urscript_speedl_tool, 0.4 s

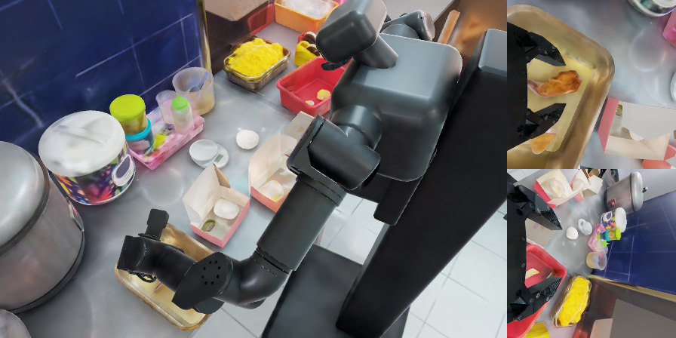R 233 830 1177, -83 56 8, 9 -2 100, 103. L -267 1103 512, 6 94 32, 98 0 -19, 87. Camera 1132, 0 78 63, 100 0 0

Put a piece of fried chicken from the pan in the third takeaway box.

speedl(in_tool([0.000, 0.000, 0.000, 0.00, 0.00, 0.00]), a=5) # right
rq_move(0) # right
speedl(in_tool([0.001, -0.001, 0.000, 0.00, 0.02, 0.00]), a=5) # left
rq_move(52) # left
